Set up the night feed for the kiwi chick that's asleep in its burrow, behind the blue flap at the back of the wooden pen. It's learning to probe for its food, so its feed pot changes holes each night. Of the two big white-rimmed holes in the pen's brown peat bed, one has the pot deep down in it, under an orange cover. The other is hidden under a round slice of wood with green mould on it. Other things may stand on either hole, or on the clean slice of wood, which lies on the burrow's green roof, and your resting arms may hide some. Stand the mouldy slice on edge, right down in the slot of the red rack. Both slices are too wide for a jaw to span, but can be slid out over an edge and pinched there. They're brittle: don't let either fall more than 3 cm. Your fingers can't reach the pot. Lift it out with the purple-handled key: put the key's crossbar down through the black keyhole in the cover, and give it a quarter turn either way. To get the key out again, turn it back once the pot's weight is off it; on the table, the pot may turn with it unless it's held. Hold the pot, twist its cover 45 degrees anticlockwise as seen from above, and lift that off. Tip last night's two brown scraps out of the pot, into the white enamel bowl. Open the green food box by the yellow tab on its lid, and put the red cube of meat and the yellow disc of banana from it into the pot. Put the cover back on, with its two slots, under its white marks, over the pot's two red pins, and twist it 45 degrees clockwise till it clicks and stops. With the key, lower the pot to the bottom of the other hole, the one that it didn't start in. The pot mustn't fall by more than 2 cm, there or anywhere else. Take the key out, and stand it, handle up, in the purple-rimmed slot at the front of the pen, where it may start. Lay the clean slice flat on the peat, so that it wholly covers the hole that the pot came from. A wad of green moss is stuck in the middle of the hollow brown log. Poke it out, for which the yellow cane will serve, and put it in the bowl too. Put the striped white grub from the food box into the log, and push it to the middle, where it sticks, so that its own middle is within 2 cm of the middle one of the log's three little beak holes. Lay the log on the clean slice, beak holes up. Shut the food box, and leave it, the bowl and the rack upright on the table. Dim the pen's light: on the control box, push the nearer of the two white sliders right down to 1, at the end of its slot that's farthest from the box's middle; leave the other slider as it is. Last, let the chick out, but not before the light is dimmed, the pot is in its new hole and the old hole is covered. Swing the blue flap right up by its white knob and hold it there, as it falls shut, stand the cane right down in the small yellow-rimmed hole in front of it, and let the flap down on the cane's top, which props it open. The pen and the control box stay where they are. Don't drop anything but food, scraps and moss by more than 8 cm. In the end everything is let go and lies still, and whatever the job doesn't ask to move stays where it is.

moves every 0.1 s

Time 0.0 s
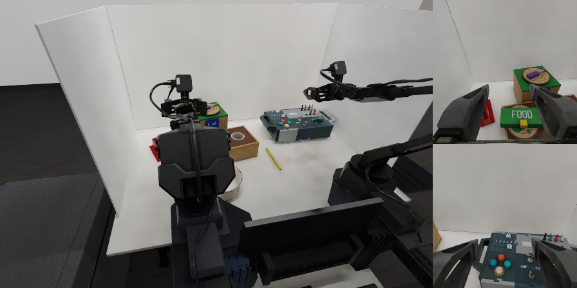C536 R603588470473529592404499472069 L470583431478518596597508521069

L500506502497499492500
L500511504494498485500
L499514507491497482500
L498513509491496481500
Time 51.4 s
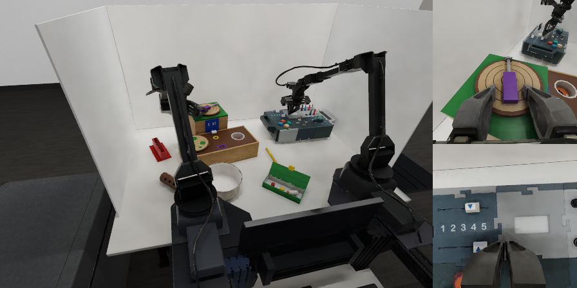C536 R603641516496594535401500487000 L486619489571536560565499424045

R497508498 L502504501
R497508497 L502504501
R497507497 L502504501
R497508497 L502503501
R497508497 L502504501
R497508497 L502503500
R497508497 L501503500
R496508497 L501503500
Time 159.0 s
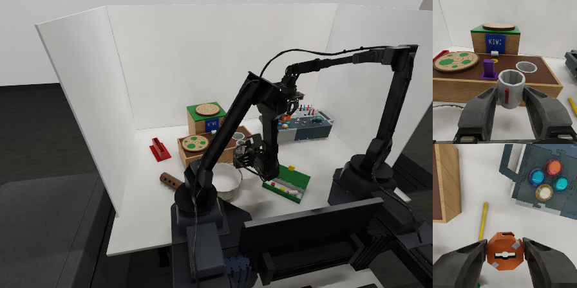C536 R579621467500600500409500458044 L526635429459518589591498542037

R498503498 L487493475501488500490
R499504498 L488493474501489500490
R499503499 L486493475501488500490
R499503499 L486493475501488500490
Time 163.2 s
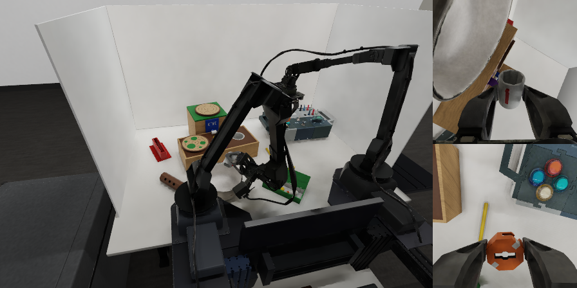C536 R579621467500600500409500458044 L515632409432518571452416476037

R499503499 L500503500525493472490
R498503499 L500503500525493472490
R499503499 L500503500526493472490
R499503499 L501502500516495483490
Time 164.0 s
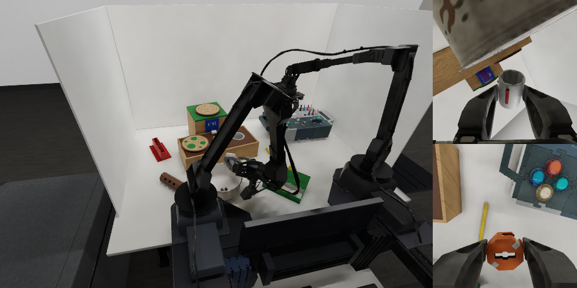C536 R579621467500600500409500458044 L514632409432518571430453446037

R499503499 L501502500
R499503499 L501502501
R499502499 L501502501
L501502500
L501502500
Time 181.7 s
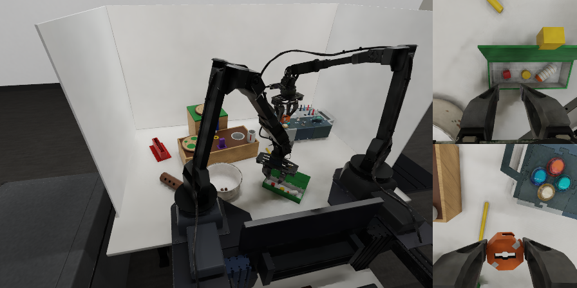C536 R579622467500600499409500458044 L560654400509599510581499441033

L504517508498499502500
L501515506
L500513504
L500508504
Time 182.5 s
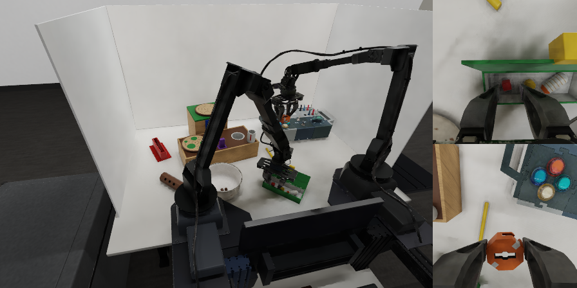C536 R579622467500600499409500458044 L561662401507599509581499441033

L499508503
L499506503
L499502504
L499500503
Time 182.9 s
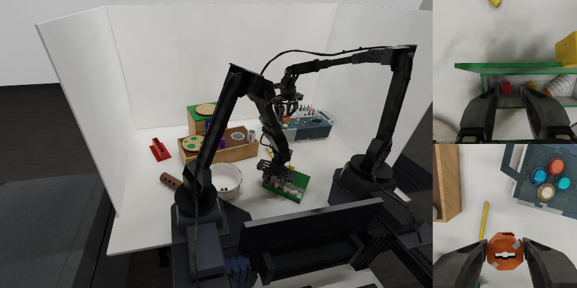C536 R579622467500600499409500458044 L561664401507599509581499441033

L499499504
L499499504
L498499503
L498499503
L499499503
L499499503
L498499503
L499499503
L499499503
L499499503
L499499503
L498499503
L498499503
L499499502
hold
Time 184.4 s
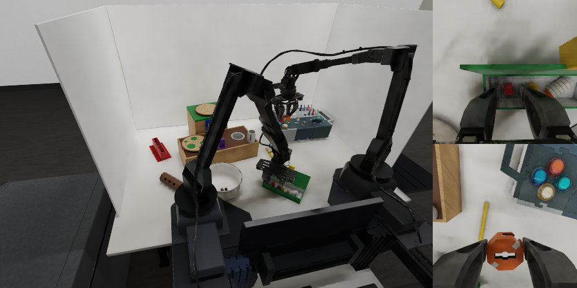C536 R579622467500600499409500458044 L561664401507599509581499442033

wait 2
L500499501500500500494
L500499500500500500494
L500499500500500499488
L500499500500500500488
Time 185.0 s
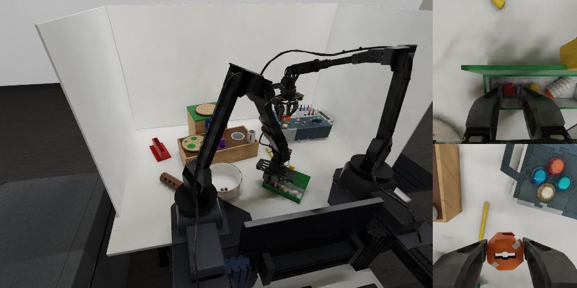C536 R579622467500600499409500458044 L561664402508599509582499442022

L500499500500500500488
L499499500500500500490
L500499500500500500492
L500499500500500500492
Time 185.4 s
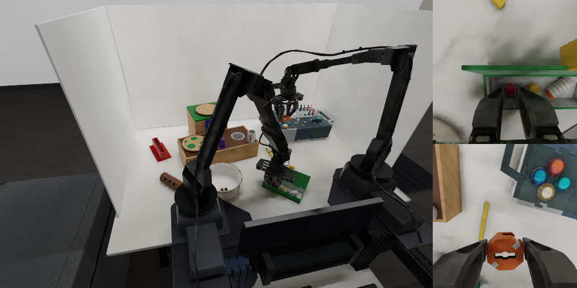C536 R579622467500600499409500458044 L561664402508599509582499442014

L500499500500500500495
L500499500500500500495
L500499500500500500504
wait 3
L501486500
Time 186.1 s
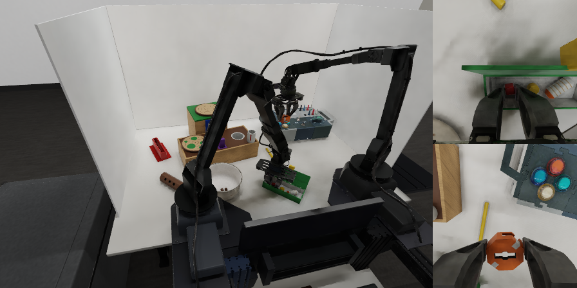C536 R579622467500600499409500458044 L560663402507599509582499442014

L503472501501500498500
L503464502
L502464501
L490473493499498501500
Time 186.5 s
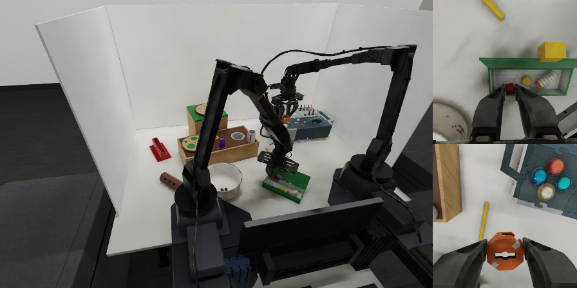C536 R579622467500600499409500458044 L561652402509599510582499443014

L481480487499496501500
L473485481499494502500
L471488479498493502500
L473478501499491501500
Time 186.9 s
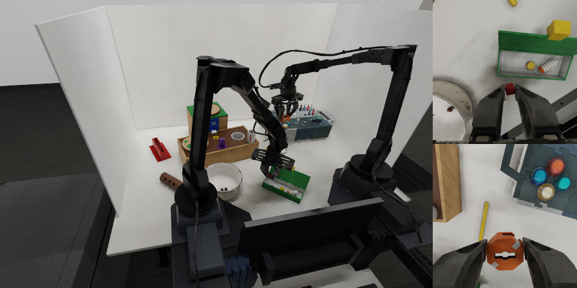C536 R579622467500600499409500458044 L553645398507599510586499450014

L477468525500489500500
L476465544500487500500
L479466552500487500500
L481467554499488500500
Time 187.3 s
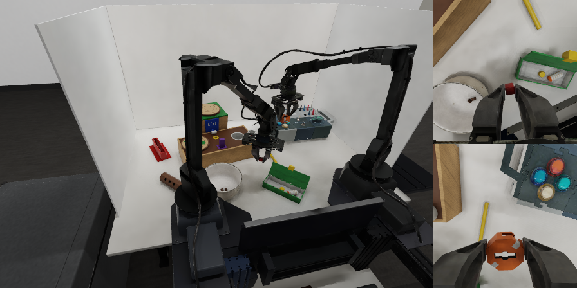C536 R579622467500600499409500458044 L545634412505599511593499464014

L483466554499489500500
L483466554500489500500
L482467554500489500500
L488475549499490500500
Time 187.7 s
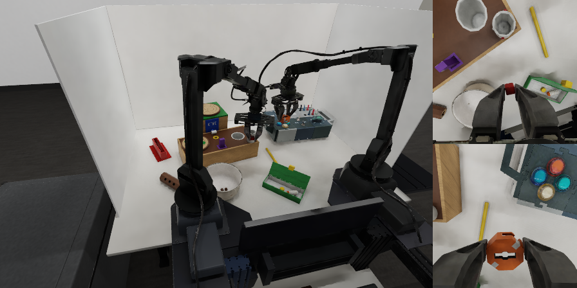C536 R579622467500600499409500458044 L538622431504599512597499478014

L492481544499491500500
L497487538499492500500
L500491527500495500500
L505499522500496500500
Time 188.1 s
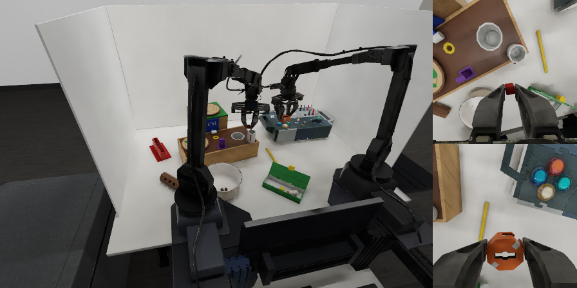C536 R579622467500600499409500458044 L536617442503599511599498486014

L510504519500496500500
L511506518500496500500
L510505515500497500500
L509505513500498500500
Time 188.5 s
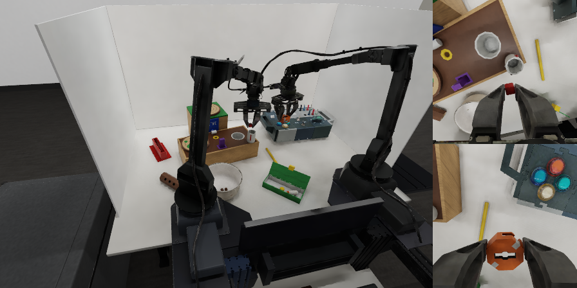C536 R579622467500600499409500458044 L539619448503599511600498491014

L508504511
L507503509501498500500
L507503508
L507502508
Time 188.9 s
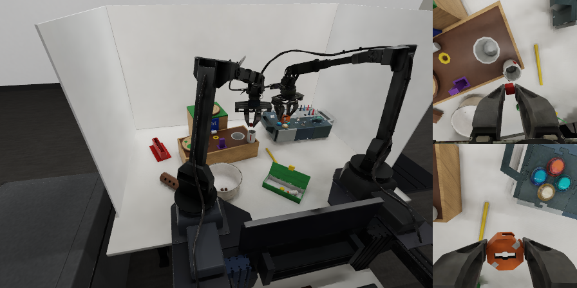C536 R579622467500600499409500458044 L540620451502599511600498494014

L508502509500499500500
L506502505
L505500503
L503500501
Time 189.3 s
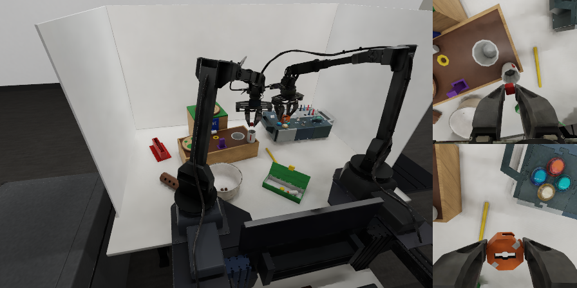C536 R579622467500600499409500458044 L541621452502599511600499495014

L504499501
L504499501
L504499501
L503499501
L503500502
L503500501
L504500501
L504499501
L504499501
L504499501
L503500500
L502500500
hold
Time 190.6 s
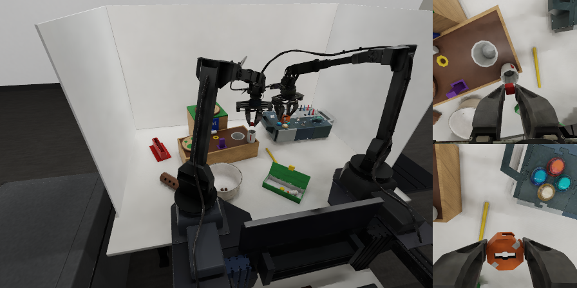C536 R579622467500600499409500458044 L542620453502599511600498495014

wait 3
L502505500
L501509501
L501511501
L500508500
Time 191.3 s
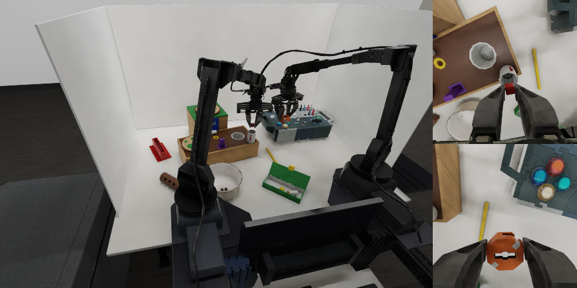C536 R579622467500600499409500458044 L543622453503599512600498495014

L499509499
L499510499
L499512498
L499512498
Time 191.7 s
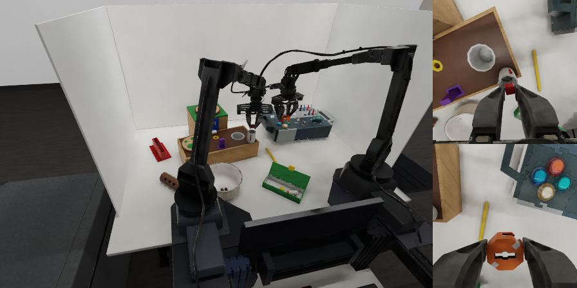C536 R579622467500600499409500458044 L543625454503599512600498495014

L498510498
L498508497
L498505497
L498504497
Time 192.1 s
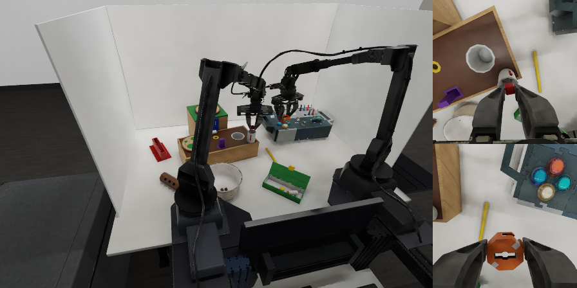C536 R579622467500600499409500458044 L543626454503599512600498495014

L498504497
L498503497
L498503497
L498503497
L499502498
hold
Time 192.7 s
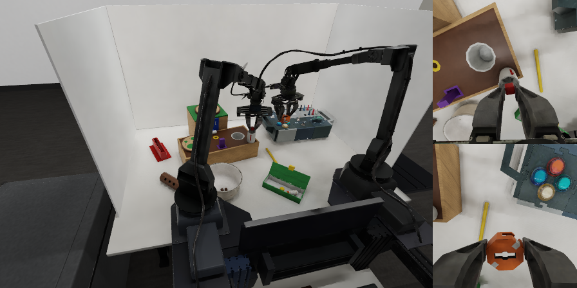C536 R579622467500600499409500458044 L543627454502599511600498495014

hold
L500500500500500500514
L500500500500500500514
L500500500500500500510
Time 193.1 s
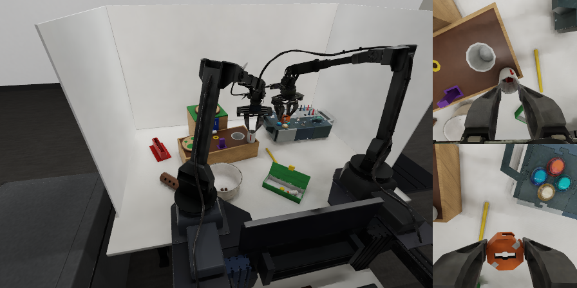C536 R579622467500600499409500458044 L543627454502599511600498495027

hold
hold
hold
hold
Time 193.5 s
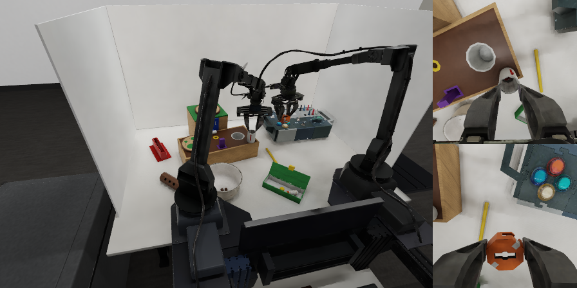C536 R579622467500600499409500458044 L543627454502599511600498495028

hold
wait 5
L500490501501500500500
L501480502502500499500
L501475502
